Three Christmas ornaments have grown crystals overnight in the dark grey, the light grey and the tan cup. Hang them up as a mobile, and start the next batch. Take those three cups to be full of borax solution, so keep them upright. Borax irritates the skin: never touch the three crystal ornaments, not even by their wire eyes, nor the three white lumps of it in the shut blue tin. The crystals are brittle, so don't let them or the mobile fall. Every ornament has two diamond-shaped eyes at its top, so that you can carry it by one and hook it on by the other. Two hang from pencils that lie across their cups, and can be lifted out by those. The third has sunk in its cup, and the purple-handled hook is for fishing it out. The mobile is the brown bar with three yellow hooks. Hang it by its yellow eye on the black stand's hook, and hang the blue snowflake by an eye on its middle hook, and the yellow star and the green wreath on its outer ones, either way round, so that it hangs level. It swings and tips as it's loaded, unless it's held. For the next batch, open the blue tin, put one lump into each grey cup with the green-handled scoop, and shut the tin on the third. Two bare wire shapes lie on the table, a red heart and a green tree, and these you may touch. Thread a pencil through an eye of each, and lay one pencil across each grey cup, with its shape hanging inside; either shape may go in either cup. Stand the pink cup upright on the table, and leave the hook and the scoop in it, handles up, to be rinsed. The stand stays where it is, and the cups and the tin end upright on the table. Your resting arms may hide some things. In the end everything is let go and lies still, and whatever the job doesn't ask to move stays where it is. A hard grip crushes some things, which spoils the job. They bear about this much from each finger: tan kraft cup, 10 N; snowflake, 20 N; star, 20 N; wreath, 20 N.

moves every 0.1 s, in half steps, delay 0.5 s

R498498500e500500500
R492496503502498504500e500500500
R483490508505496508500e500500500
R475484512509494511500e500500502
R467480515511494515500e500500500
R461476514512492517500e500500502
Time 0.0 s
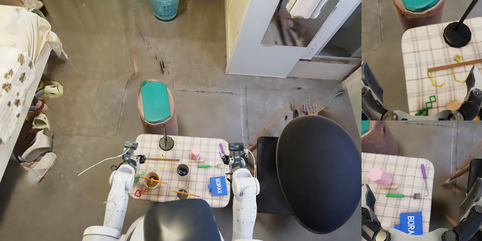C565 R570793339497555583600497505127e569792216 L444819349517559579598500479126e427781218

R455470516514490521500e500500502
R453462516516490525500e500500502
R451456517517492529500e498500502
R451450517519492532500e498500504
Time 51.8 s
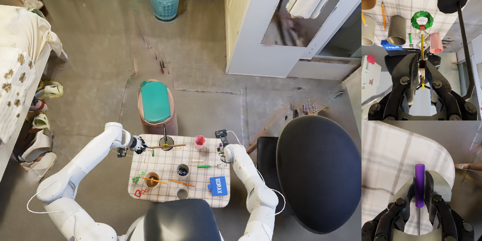C565 R571861366489588546597498526012e590763271 L460805342551586505492499600008e387732275

hold
hold
R500488500
R498476498
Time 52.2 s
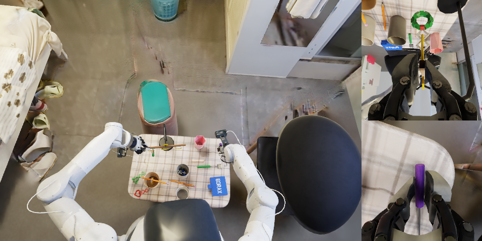C565 R571861366489588546597498526012e590763270 L460805342551586505492499600008e387732275

R489458485498502502490
R477448470497504506490
R462452459497502510490
R455462450495502511490
R455470448493504511490
R451476452493504511490
R445482451495504509490
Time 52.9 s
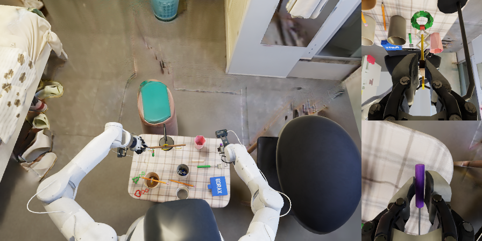C565 R570856364489589545597499524012e595762268 L460805342551586505492499600008e387732275

R443486449495504509490
R461492466497500506490
R463498469498500502490
R452500462500504500490
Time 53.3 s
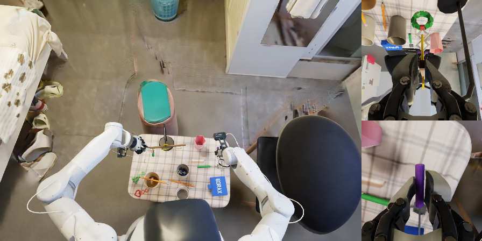C565 R562848354485589542598507521012e603760262 L460805342551586505492499600008e387732275

R435502452500502500490
R455504466
R463510465502500498490
R464518455503502494490
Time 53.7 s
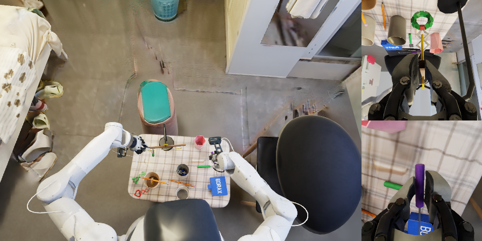C565 R553846346482590540598512518012e605761259 L460805342551586505492499600008e387732275

R448526439501500494490
R458530442505500491490
R473532448505500491490
R482532454503498492490
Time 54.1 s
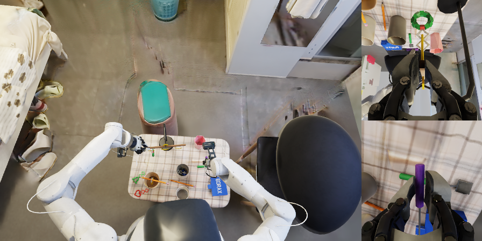C565 R544846339483590541598511516012e604763258 L460805342551586505492499600008e387732275

R485524465503498494490
R490522475
R494522480502500498490
R499520486
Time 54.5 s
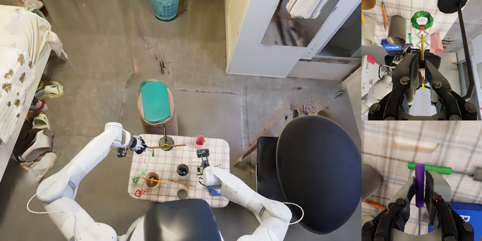C565 R538851329490589544599504514012e602767255 L460805342551586505492499600008e387732275

R497518486
R499514490500500498490e491518485
R497512492502500496490e490518483
R495514492
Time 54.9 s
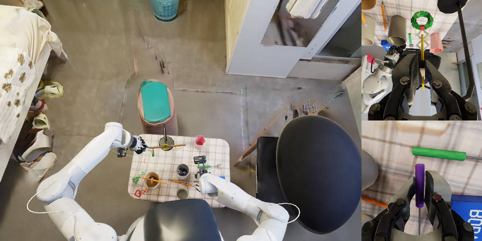C565 R536856323493588547599500515012e601770253 L460805342551586505492499600008e387732275

R498516496
R502510500
R500502500500500500523
R498500502500500500523
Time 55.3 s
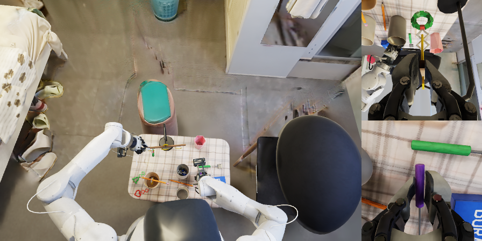C565 R535859321494588548599498515012e600772251 L460805342551586505492499600008e387732275

R498500502500500500518
hold
hold
hold
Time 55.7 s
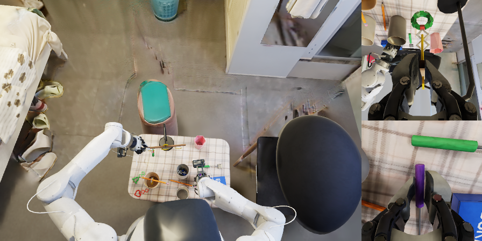C565 R535861320495588547599498515014e599773250 L460805342551586505492499600008e387732275

hold
hold
hold
hold
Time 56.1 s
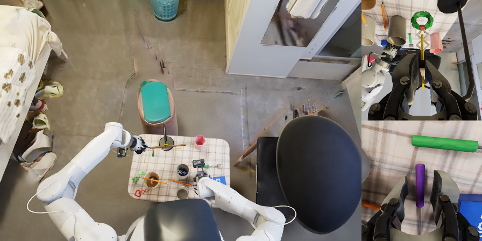C565 R535861320495588547599498515034e598773251 L460805342551586505492499600008e387732275

hold
R500498500494500501500
R502498500490500499500
R500496502482500498500
R500496498472500497500
R500494504467500495500
R501496508465500495500
R501498508463502495500
R505500508463502493500
R505506510467502495500
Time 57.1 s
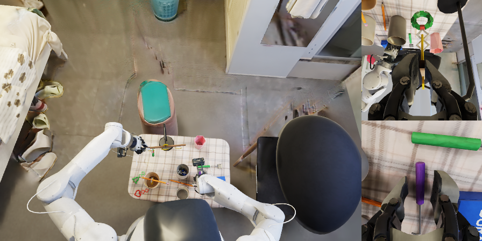C565 R535861319496593536599498515034e597772255 L460805342551586505492499600008e387732275

R503510510471504495500e445494537
R505510506480504496500
R501506506486502497500
R502504504492502499466
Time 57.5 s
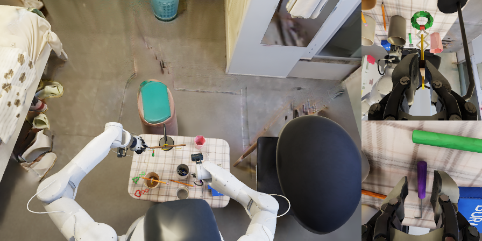C565 R535861319499600510599500515034e591768265 L460805342551586505492499600008e387732275

R500502502498502500466
R502502498500500500479
R502502500500500500489
R500502500500500500489
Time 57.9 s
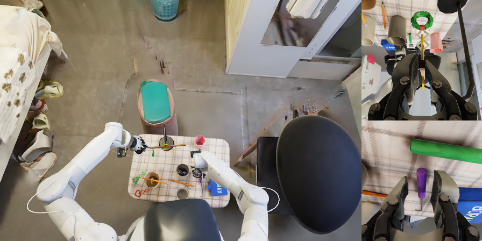C565 R535862319501600491599500514034e581767272 L460805342551586505492499600008e387732275

R502502498500500500489
R502500498
R500500500
hold
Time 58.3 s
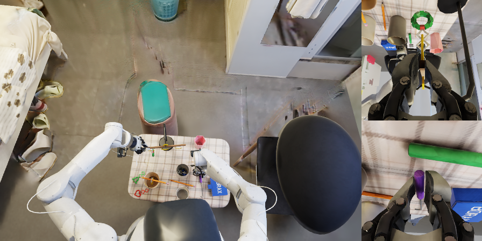C565 R535862320502599489599500514012e579766273 L460805342551586505492499600008e387732275

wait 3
R500488498
R500478498
R494450501506498501490
R490430501512496503490
R480416498523492508490
R475410494529490509490e569462489
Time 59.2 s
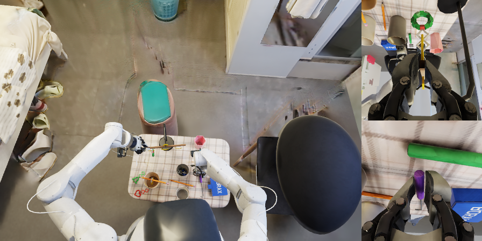C565 R535862320502599489599500514012e580766273 L460805342551586505492499600008e387732275

R471410493533488511490e563464486
R473414494535486509490
R471422489533486511490
R471424491533486511490
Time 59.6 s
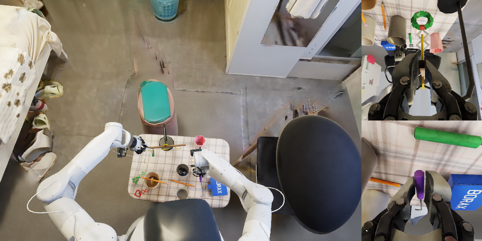C565 R534852319501600495599500515012e587763272 L460805342551586505492499600008e387732275

R475430492535488511490
R475436492535488511490
R477444488531488511490
R477448490531486511490
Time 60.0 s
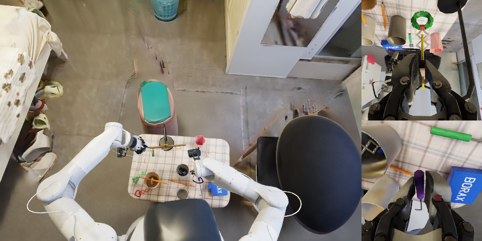C565 R529835319493598518597502523012e599758268 L460805342551586505492499600008e387732275

R481452492533488511490e524514454
R481458490533488511490e521518450
R479464488529488513490
R481466492531488511490
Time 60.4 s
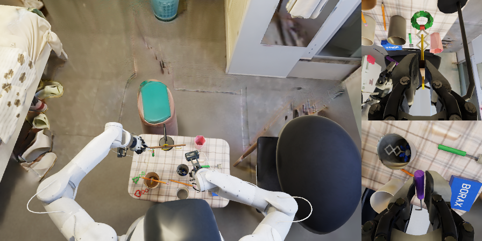C565 R523821318484589542595502532012e606756262 L460805342551586505492499600008e387732275

R483470494531488511490
R481478490529486511490
R481482492531488511490e510516455
R479486494531488511490e504518457
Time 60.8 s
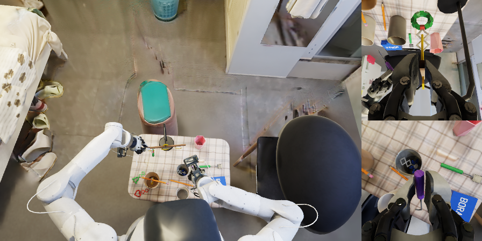C565 R519811318472575560591501541012e611758254 L460805342551586505492499600008e387732275

R479492494529488511490
R482494500529490511490
R480500498527490510490
R482504500525492508490
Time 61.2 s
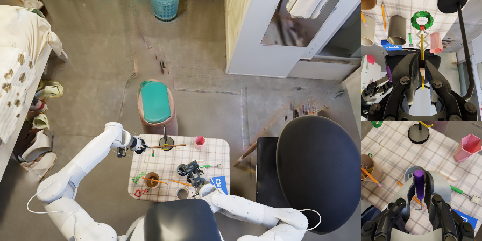C565 R515804318460555574587497549012e614759247 L460805342551586505492499600008e387732275

R486504499519494506490
R488508499514494505490
R486506501514494505490
R488506503515494507490
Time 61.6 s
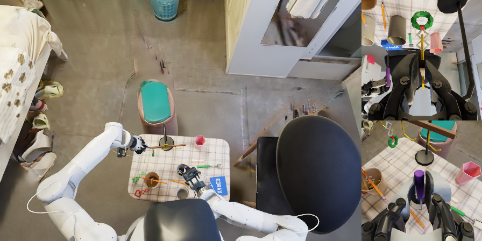C565 R509800318450532580583492555012e614762241 L460805342551586505492499600008e387732275

R492504501510496503490
R494508503506498501490
R492504501508498503490
R496504500506498501490
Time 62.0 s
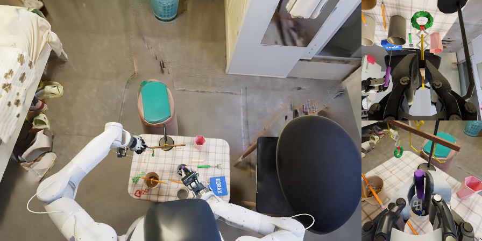C565 R506800318444518581581488558012e613765239 L460805342551586505492499600008e387732275

hold
hold
hold
hold
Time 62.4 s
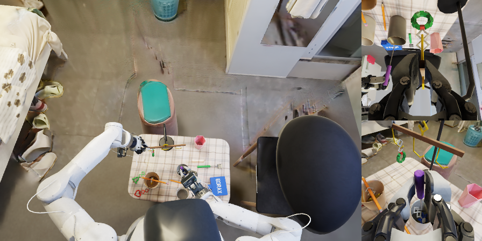C565 R504800319441510580579486559012e611767239 L460805342551586505492499600008e387732275

R498502496504500500490
R497506492506502497490
R495518484509502493490
R492524477515502491490
R492534479515502491490
R492540481513502489490
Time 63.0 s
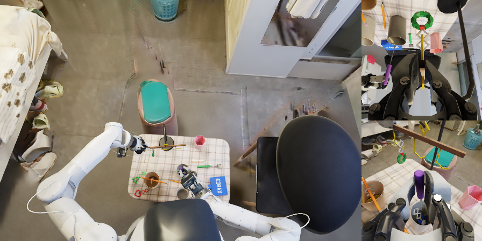C565 R503801319441508580579485560012e610768239 L460805342551586505492499600008e387732275

R495542492513504487490
R496540498511504489490
R496540502509504489490e477524488
R496540504507502487490e476524484
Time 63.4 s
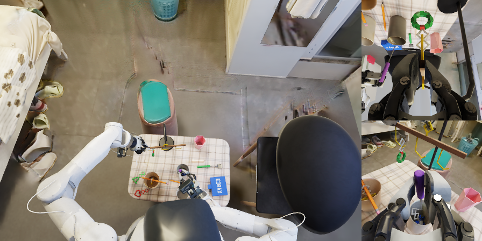C565 R502803316442503582579475557012e608770239 L460805342551586505492499600008e387732275

R496538504505504489490
R496530504505504491490
R492522499504502496490
R489516495
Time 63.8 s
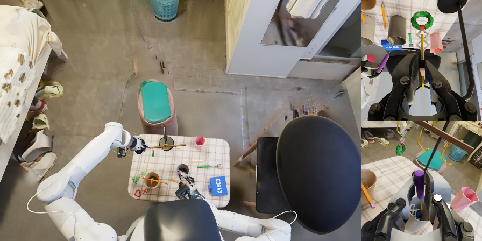C565 R501811314444499583577463552012e604774239 L460805342551586505492499600008e387732275

R489508493e488514479
R489504493e490512475
R498502500494502503490
R500496504493500507490
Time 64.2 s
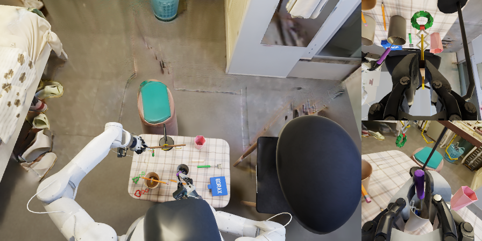C565 R500817315445499584575456549012e600778237 L460805342551586505492499600008e387732275

R507488507493498509490
R511486509493498511490
R513484511493498513490e511496485
R513484513491498513490e513494485
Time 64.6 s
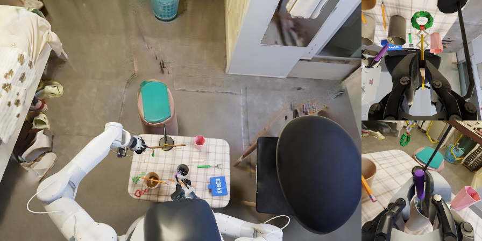C565 R497819313445499584575456549012e597780234 L460805342551586505492499600008e387732275

R519486514489498513490
R522484516489498515490
R524486516489498515490
R524486516489498515490
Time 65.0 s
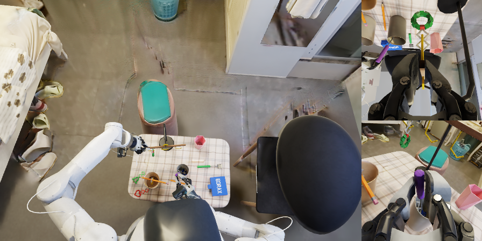C565 R498817314444500583577464553012e599779234 L460805342551586505492499600008e387732275

R526486518487498515490
R526484518487498515490
R528482517489498515490
R528480517491496515490
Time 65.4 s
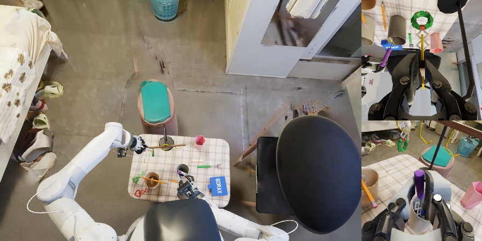C565 R502815317442501581579477557012e602777232 L460805342551586505492499600008e387732275

R528470517491498513490
R528462515493498513490
R517446510497498508490
R513438509498500504490
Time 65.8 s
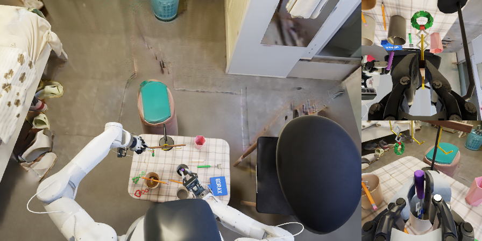C565 R506813320440502580580492560012e605775231 L460805342551586505492499600008e387732275

R505424506
R502420504
R500422502
R500428502
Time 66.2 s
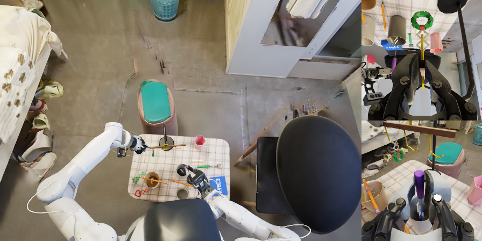C565 R511808322438502578578503562012e610771231 L460805342551586505492499600008e387732275

R500448502
R500464502
R500482500
R502492502
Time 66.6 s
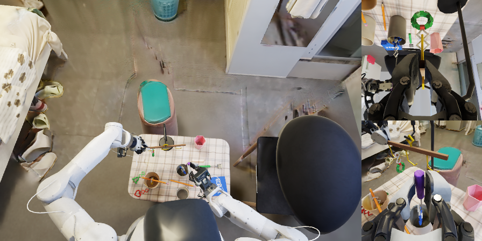C565 R512794323438502578578505562012e614766230 L460805342551586505492499600008e387732275

hold
hold
hold
hold
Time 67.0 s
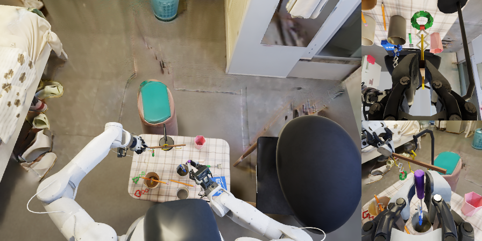C565 R512785323438501578578505562012e617763231 L460805342551586505492499600008e387732275

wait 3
R491496507504504502490
R479492516508506503490
R463498530515512507490
R457504538517516508490
R468508523511510505490
R476512520508510503490
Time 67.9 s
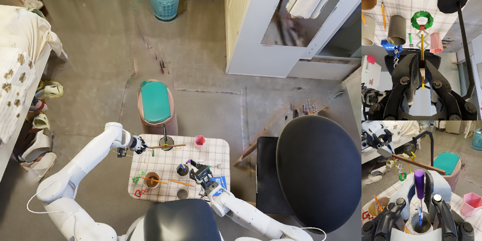C565 R512784323438501579579504562012e616764231 L460805342551586505492499600008e387732275

R478514522508510503490
R476516518506508503490
R483514516506508501490
R485510511506506501490
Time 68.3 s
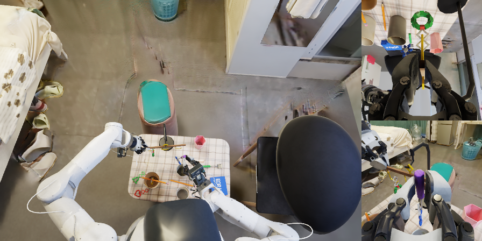C565 R506783329445490583583502555012e607772235 L460805342551586505492499600008e387732275

R488506505
R490506505502504500490
R491506507504504502490
R489506507504504502490
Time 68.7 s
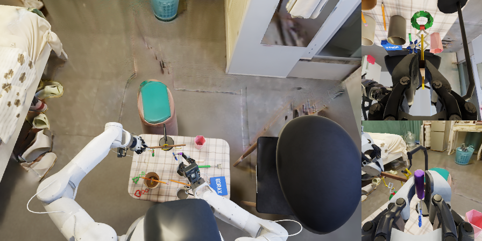C565 R502785334451484586587501549012e599778237 L460805342551586505492499600008e387732275

R489508507504504500490
R488504505504504502490
R494504503
hold
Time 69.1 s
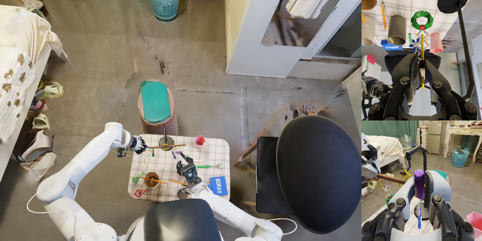C565 R500786336455481587589500546012e595781238 L460805342551586505492499600008e387732275

hold
hold
hold
hold
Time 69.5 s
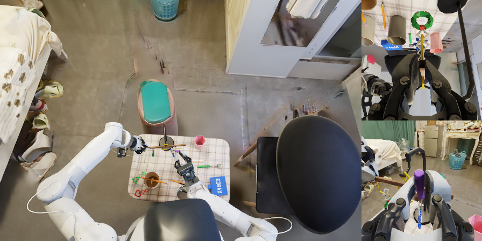C565 R499787337457479588590500544012e591782239 L460805342551586505492499600008e387732275

hold
R496500500
R494498501
R490498503
R487496507498502498490
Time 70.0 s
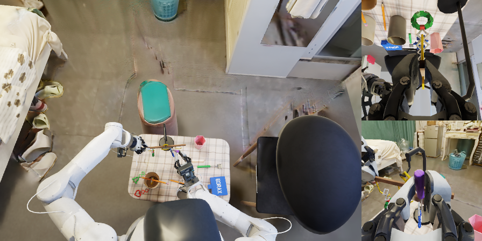C565 R498788337457479588590500544012e591783239 L460805342551586505492499600008e387732275

R484498505
R480496504
R482502502
R482504500
R484510500
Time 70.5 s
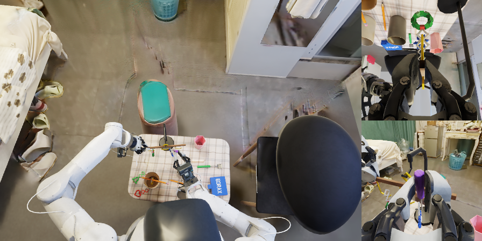C565 R497787338458479588590500543012e590783239 L460805342551586505492499600008e387732275

R486512499
R490514501
R490514499
R492512499
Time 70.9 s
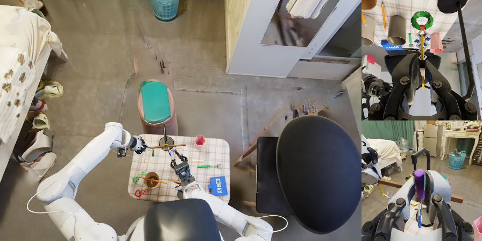C565 R494787338458479588590500543012e587784240 L460805342551586505492499600008e387732275

R494512499
R496512500
R498510500
R498508498
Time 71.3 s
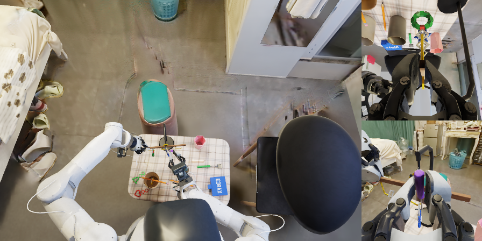C565 R491790338458479589591499542012e584785241 L460805342551586505492499600008e387732275

R498508498
R498506500
hold
hold
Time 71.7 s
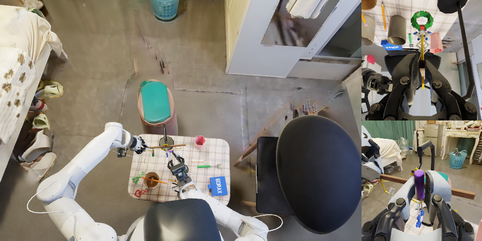C565 R490792338458479588590499543012e583786241 L460805342551586505492499600008e387732275

hold
hold
R502502500
R504502502
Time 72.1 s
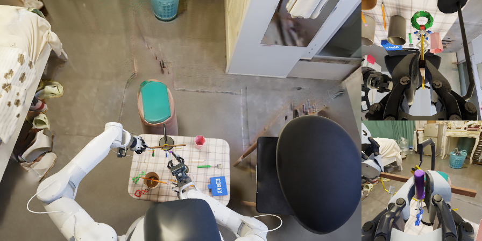C565 R490793338458479588590499543012e583786241 L460805342551586505492499600008e387732275

R509504505
R513506509
R519506512
R521504514
R523500506
R522500498
R527500485498502500490
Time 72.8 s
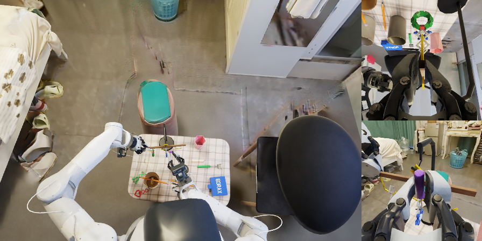C565 R491793338458480588590500543012e583786241 L460805342551586505492499600008e387732275

R534502477496502498490
R551506485487506495490
R568506500481508494490
R549498503490506497490
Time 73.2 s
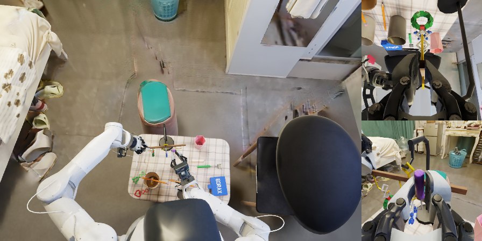C565 R494794340458480588590499543012e585785240 L460805342551586505492499600008e387732275

R544496518489506495490
R551504531481508494490
R564496542483510492490
R555494549485508491490
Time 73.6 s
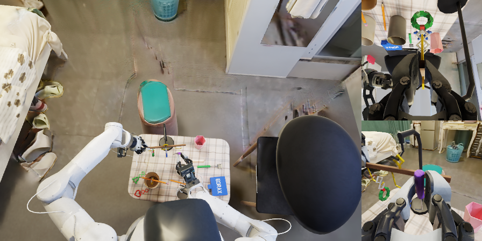C565 R503796337460487591592500540012e592783237 L460805342551586505492499600008e387732275

R549494556485508493490
R548492560485510493490
R530492537491506495490
R526494542491506495490
